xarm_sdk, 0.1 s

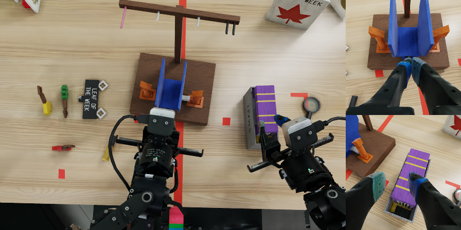R 269 -183 161, 81 32 -49, 38 -93 1, 26. L 278 23 134, 80 -12 -58, -15 -99 -1, 0. Camera 132 7 822, 22 0 -98, 1 -100 0
right.set_servo_cartesian([268.7, -182.9, 160.5, 179.0, -60.9, 22.9])
right.set_gripper_position(235)
left.set_servo_cartesian([277.6, 23.5, 134.3, -179.4, -54.3, -9.0])
left.set_gripper_position(0)

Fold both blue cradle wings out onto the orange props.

right.set_servo_cartesian([268.6, -182.9, 160.4, 179.0, -60.9, 23.0])
right.set_gripper_position(249)
left.set_servo_cartesian([296.5, 20.2, 127.4, -180.3, -54.9, -8.6])
